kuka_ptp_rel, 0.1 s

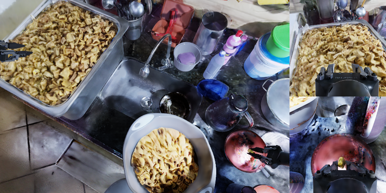R joints -142 -42 66 71 63 4 -53, 520 -287 87, 5 53 -85, 98 -17 -5, 20. L joints 150 -20 -121 -72 -49 32 61, 407 710 318, 74 -16 -65, -21 -98 0, 49. Camera 219 84 926, 35 17 -92, 47 -88 1

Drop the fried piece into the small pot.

R: PTP_REL {A1 -0.04, A2 0.09, A3 0.04, A4 -0.04, A5 0.11, A6 0.02, A7 0.03}
R: GRIP(19.6)
L: PTP_REL {A1 0.03, A2 -0.02, A3 -0.04, A4 0.03, A5 0.01, A6 0.13, A7 -0.04}
L: GRIP(50.4)
